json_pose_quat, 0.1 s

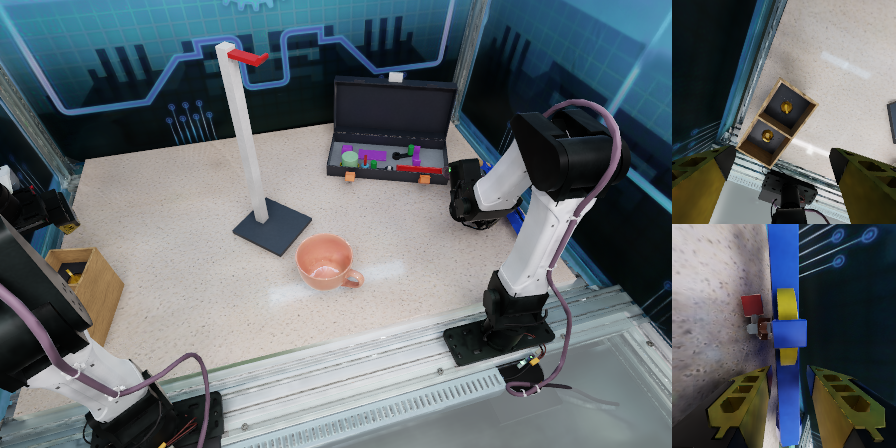R 275 -482 44, 24 -86 -44, -13 -48 87, 38. L 260 435 228, 23 10 -97, 37 -93 0, 93. Camera -225 73 694, 64 -17 -75, -26 -96 0
{"right": {"position": [0.275, -0.482, 0.044], "rotation": [0.509, 0.849, 0.008, 0.138], "gripper": 0.038}, "left": {"position": [0.260, 0.435, 0.228], "rotation": [0.026, -0.974, -0.189, -0.123], "gripper": 0.093}}

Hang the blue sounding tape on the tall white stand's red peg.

{"right": {"position": [0.279, -0.481, 0.042], "rotation": [0.502, 0.853, 0.012, 0.144]}, "left": {"rotation": [0.026, -0.974, -0.188, -0.124]}}
